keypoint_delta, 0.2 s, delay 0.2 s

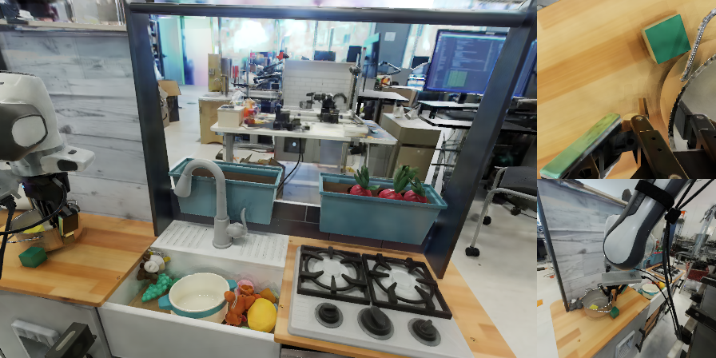R -442 383 476, -2 100 1, -85 -2 52, 28. Camera 417, 2 42 91, 100 -5 0

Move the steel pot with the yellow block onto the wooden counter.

R499495501495500502503500497
